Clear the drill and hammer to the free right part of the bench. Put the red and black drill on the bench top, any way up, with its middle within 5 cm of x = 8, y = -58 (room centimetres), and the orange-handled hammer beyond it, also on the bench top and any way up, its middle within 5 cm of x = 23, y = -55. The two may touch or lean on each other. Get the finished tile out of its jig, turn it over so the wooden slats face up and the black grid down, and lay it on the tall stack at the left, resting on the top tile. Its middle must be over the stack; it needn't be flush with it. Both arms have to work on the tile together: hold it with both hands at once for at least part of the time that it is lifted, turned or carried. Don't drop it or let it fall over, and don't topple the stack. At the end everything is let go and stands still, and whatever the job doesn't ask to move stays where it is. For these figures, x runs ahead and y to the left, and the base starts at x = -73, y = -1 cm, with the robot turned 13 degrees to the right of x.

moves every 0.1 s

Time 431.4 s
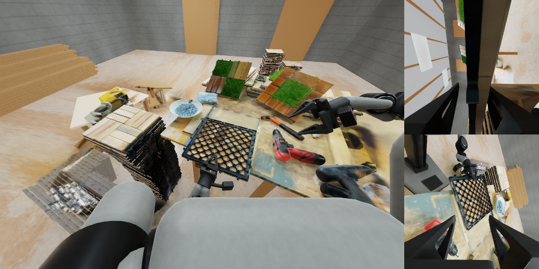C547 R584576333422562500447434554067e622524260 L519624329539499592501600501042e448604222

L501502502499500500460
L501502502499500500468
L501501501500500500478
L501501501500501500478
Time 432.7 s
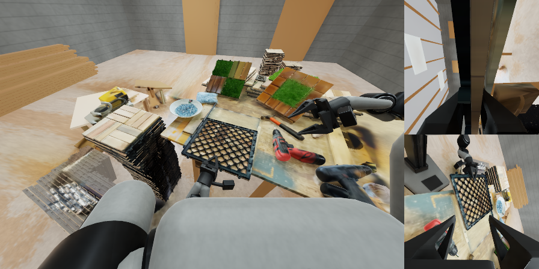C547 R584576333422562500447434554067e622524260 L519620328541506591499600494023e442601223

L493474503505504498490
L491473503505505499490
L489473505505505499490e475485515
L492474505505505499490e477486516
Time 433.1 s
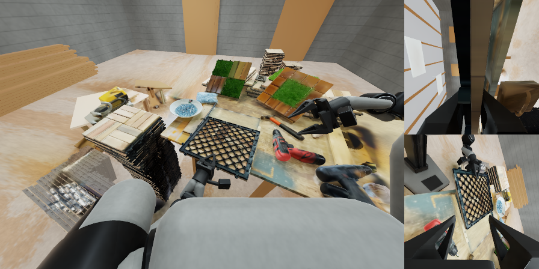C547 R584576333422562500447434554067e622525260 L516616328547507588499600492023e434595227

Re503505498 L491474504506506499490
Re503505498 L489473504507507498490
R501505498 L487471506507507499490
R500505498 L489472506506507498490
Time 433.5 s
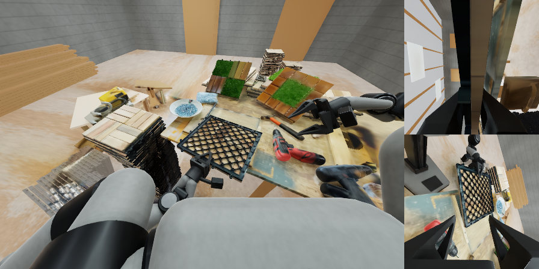C547 R584576332422562499448435555067e623525260 L512613327555507583500600491023e422583239

R499499502 L488471506507507498490
L493475505507505498490
L496476503506506498490
L495475503504507496490
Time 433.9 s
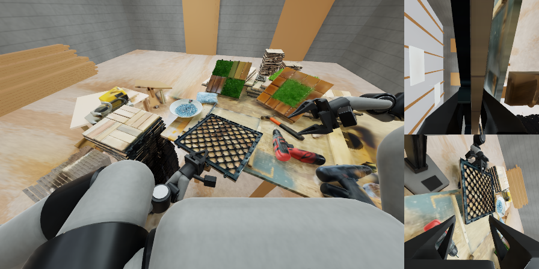C547 R584577333422562500448435554067e623525260 L508610328561507579500600491023e416573245

L492472504505509497490
R500498500 L491470504505508497490
R499494501 L494472498503508496490
R499496501 L495474497502508495490
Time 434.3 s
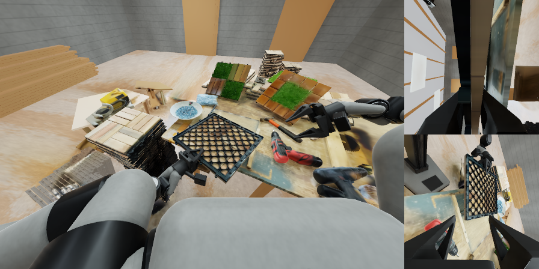C546 R582578330422563500448435555067e620525258 L501607328570506571499600493023e411569242

L494474499502508495490
R500503500 L494475500502508495490
R500504500 L494476499502509496490
R500503500 L495478498501508496490
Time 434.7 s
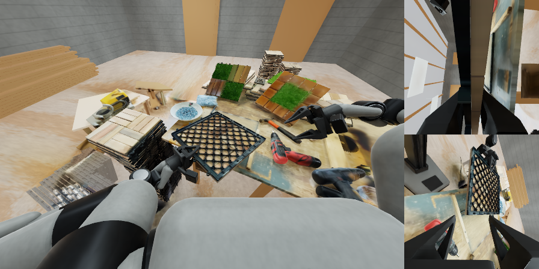C547 R580578327422562500448435555067e619524255 L495601326578504563501600492023e408566238

R498501500500499501500 L495481499501508496490
R497499500501499502500 L494482499500508496490e499496499
R496499500501499503500 L492479502501508496490
R495498501501500503500 L492479502500508496490
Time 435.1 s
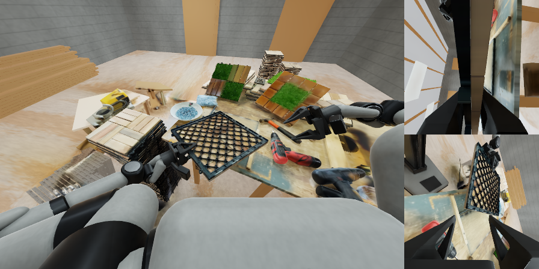C547 R579578327420560500450433554067e619525256 L492598325584504554502599488023e407564238

R496498501 L494481501501507497490e502502498
R494498501501499504500 L494478504502507496490e504508496
R490498501502499506500 L493479504499507495490
R487497501503499508500 L491475507500508496490
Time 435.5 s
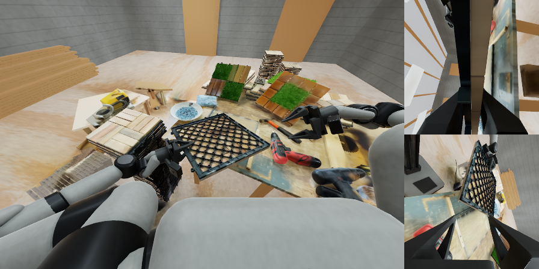C547 R577578328416555502454429553067e619527256 L489595326590504544503599484023e407565239

R489498501502499507500 L491472507501508496490e501500508
R491498500501499505500 L495477504502506496490e505510499
R490498501502499506500 L495477505501505495490
R488497501503498508500e503513501 L493476506499507496490
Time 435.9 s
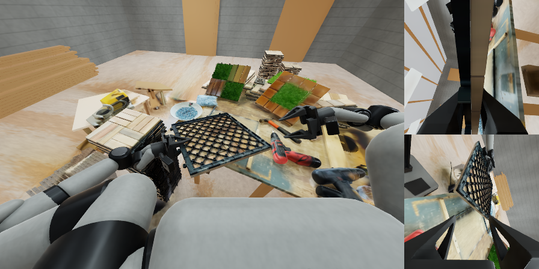C547 R573577329412548503460423550067e619530257 L486591327594504535503598481023e408565242

R485497501503498509500e503516501 L492473507499509496490e502500512
R485500498501499509500 L492472507500509496490e505506511
R491500498501499506500 L496476506501504495490
R491499500502498506500 L496475506501505495490
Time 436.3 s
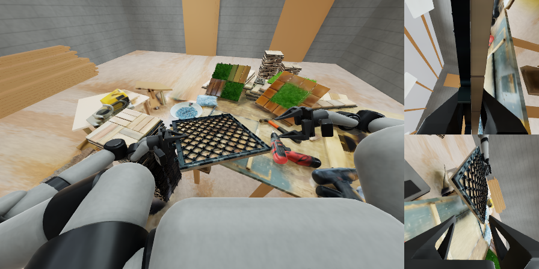C547 R568576329408538502467418547067e620535258 L483588328597505525501597477023e408565246

R488496502503499508500 L494474505499507495490e502495515
R485498502503499509500 L492470507499508495490e502492519
R486499500502499508500 L493469508499508494490
R486497500502498508500 L494470508500507495490
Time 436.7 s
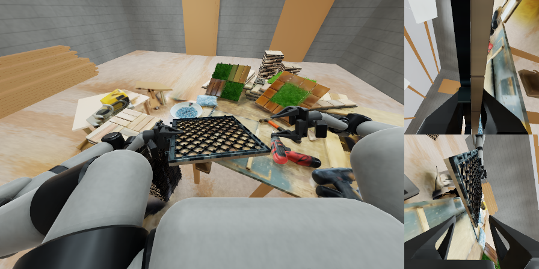C547 R563575330404527503477413544067e619541259 L480584329599505514500595470023e409562253

R488498500502498508500 L496472507500506496490
R489497501503499507500 L496472507500505495490
R490498501502499506500 L496474505500506496490
R491499500502499505500 L497475505500505495490
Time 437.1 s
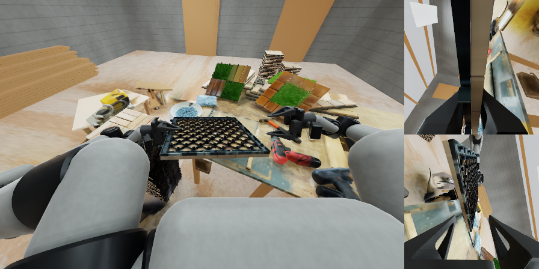C547 R560574331402518503484410540067e619546260 L478581330600505505497594466023e410559259

R492499500501499505500e498515499 L498476506501504495490
R493499499501499505500 L498477506502502495490
R492499498501499504500 L499479504502501496490
R493498499501499504500 L499480503501501495490
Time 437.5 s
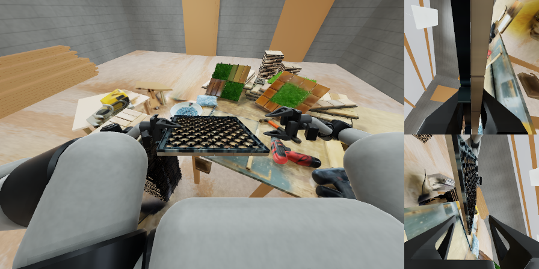C547 R557574331401512502489408538067e618551260 L478579331600505502496594465023e410557262

R494498501501499504500 L499482502501502495490
R494498500501499504500 L499482503502501496490
R495498500501500503500 L499480504502501495490
R495499499501499503500 L499480503502501495490
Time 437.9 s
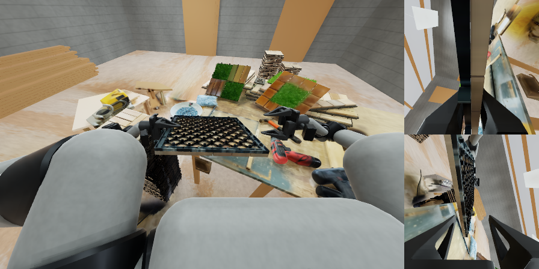C547 R555574332400507502494407537067e617554260 L477579331600505500496593464023e411556263

R494499500501499503500 L499481503502501495490
R494498500501499503500 L500481503501501495490
R496500500 L500482503501501495490
R496500499501500502500 L500482503502500496490
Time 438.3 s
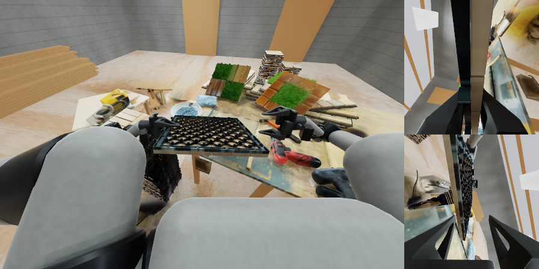C547 R553573332400504501497407535067e616557261 L477578331600505499495593463023e411555264

R496500499501500503500e497511499 L500482503503500495490
R494499500501499503500 L500483503503500495490
R494499500501499503500 L499486503501500496490
R497498500 L499492502
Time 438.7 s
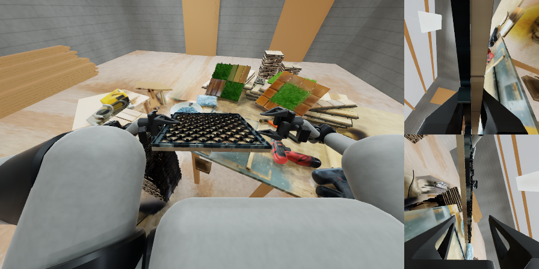C547 R552573332400500501500406534067e615560261 L477575332600501499499593464023e411555265

R499499499 L499496501
L500498500
L500498500
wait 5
R494499500
R488500500
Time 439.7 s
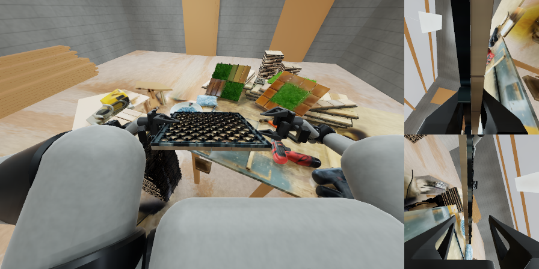C547 R550573332400499500501406533067e615562261 L477574332600501499499594465023e411554265

R484501501
R487501502
R488500502
R487500502
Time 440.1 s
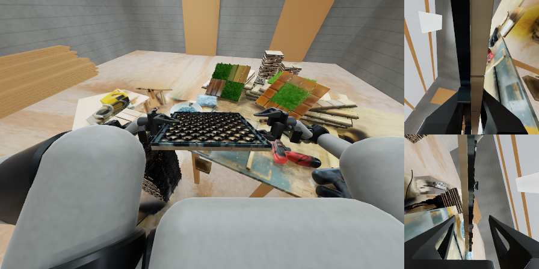C547 R545574332400500500500406533067e614565260 L477574332600501499499594465023e411554265

R487500501
R489500501
R490500502
R491500502
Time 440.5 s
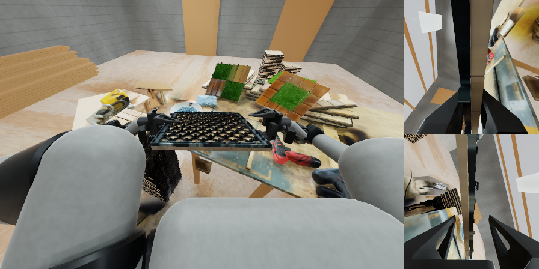C547 R541574332400500500500406533067e613567260 L477574332600501499499594465023e411554265

R492499502
R493499502
R493499502
R495500502
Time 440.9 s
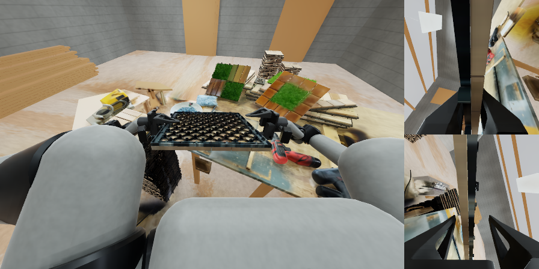C547 R538574332400499500500406533067e612568260 L477574332600501499499594465023e411554265

R496500502
R495500502
R494499502
R495499502
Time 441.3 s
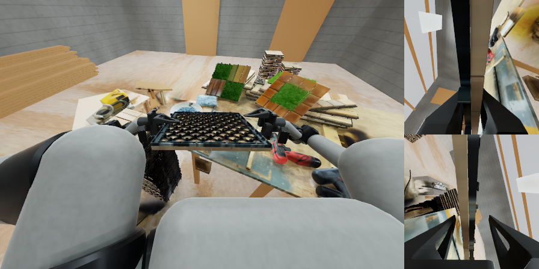C547 R536574332400499500500406533067e612569260 L477574332600501499499594465023e411554265

R495499502
R495499502
R494499502
R494500502
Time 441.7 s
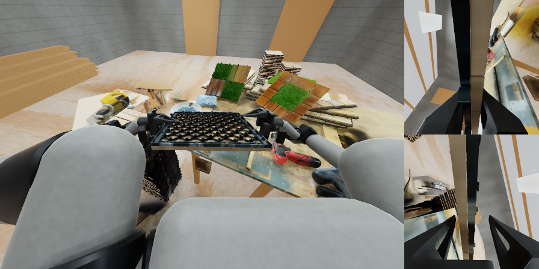C547 R534574332400500500500406533067e611570260 L477574332600501499499594465023e411554265

R494500502
R494500501
R494500501
R496500501
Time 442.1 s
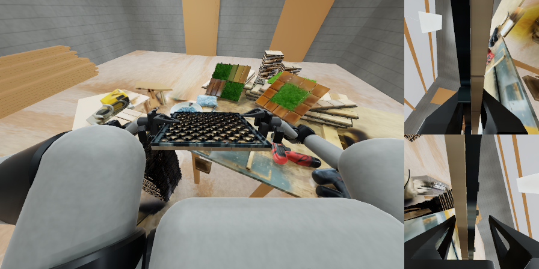C547 R533574332400500500500406533067e611571261 L477574332600501499499594465023e411554265

R498500501499500500460
R499500501499500500460
R499499501499500500460
R499499501499500500469
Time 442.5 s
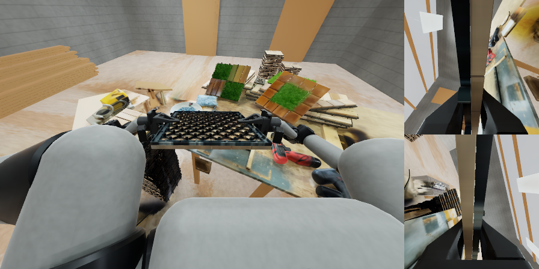C547 R532574332400500500500406533023e611571261 L477573332600500499500594465023e411554265

R499500501499500500478e499503499 L500502499
R499499501499500500478e499503499
R499499501500500500478
R500499501495501499490 L501500498495500501490
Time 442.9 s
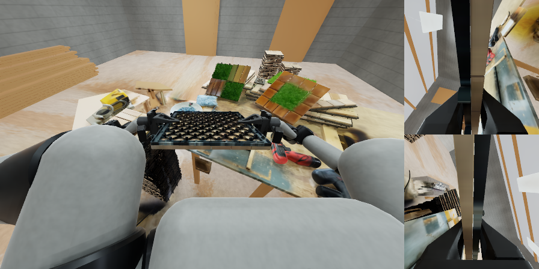C547 R532575332400499500501406535023e611571261 L477574333600500500500593464023e411553265

R500499500489501499490 L501500499490500500490
R501499499484500499490 L500499499485500501490
R500498500482499499490 L500497500482500501490
R500495501482499499490 L499494501482500501490
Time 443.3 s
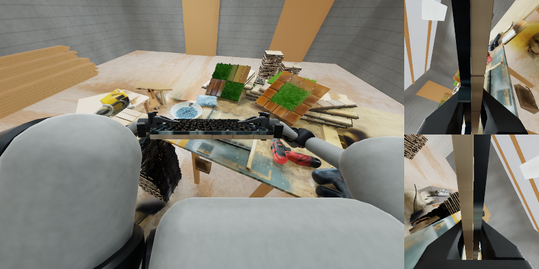C547 R532576332400499501501418557023e614564260 L477574332600500500500582442023e412545267

R501494501483499499490 L500493502483500501490
R501495500482500499490 L501495502482500501490
R501496500482500499490 L501497501482500501490e497491493
R500496499482499499490 L500497500481500500490e495493489
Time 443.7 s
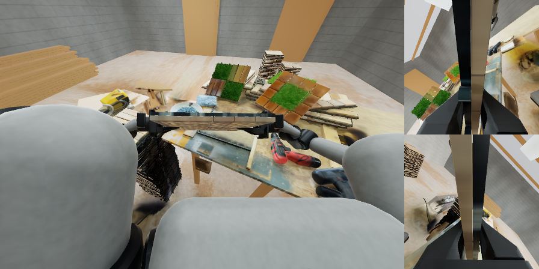C547 R532575333400500502502437577023e616556260 L477573333600501500500563423023e412538266

R500496499482499500490 L500500498480500500490
R500497498482499500490 L500500498480500500490
R500495499482499500490 L500498500480500500490
R500494499482499500490 L500498499480501500490
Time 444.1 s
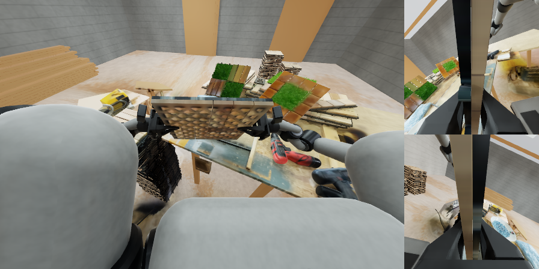C547 R532576333400500501501461592023e618550259 L477574333600500501501539408023e411534263

R500493499482499500490 L500498499481501500490
R500494499482499500490 L501498498481501500490
R500494499482499500490 L500498497480501500490
R499494499482499501490 L500498497480501501490
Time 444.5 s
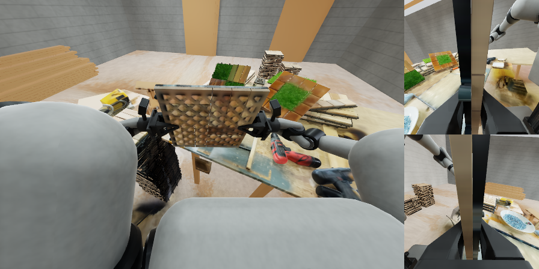C547 R532576333400501501501489599023e619545259 L477574333600500501501511401023e411530261

R499494499482499501490 L500498497481501500490
R500494499482499501490 L500498497481501500490
R499493499482499501490 L500498497480501500490
R499493500482500501490 L500497498480502500490
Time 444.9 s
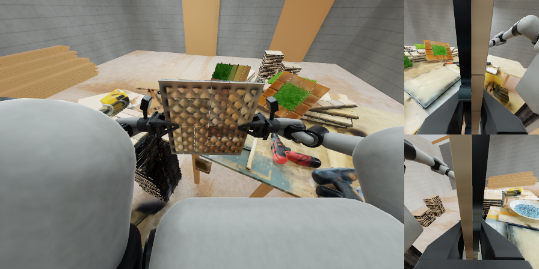C547 R532576333400501501501517599023e619541258 L477574334600501501501483402023e411526259

R499493500482499501490 L500497498481502500490
R499493500482499501490 L500497497481501499490
R499493500482499501490 L500497496480501499490
R500493500481500501490 L500497497480501500490
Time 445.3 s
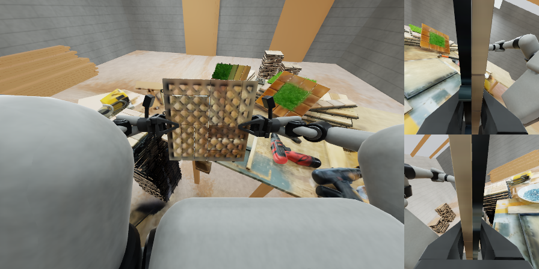C547 R532576333400501500501544590023e619538259 L477575334600501501501456410023e411524259

R500493500482500501490 L500495497481501500490
R500493501482500501490 L500496497481501499490
R499494502482500501490 L500497498480501499490
R498494502481500501490 L499497499481501499490
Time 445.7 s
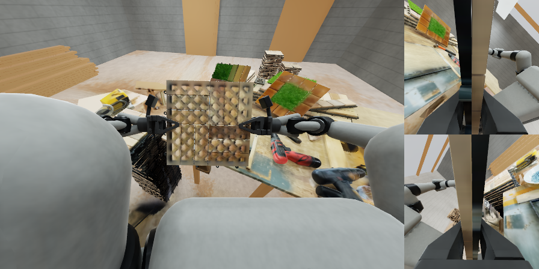C547 R533576332400501500501568573023e618536260 L477575333600501501501432427023e412522259

R498494502482500501490 L499496499481501499490
R499493503482501501490 L499495499481501499490
R498493503482501502490 L499495500481501499490
R498494504482501501490 L499495500481501499490
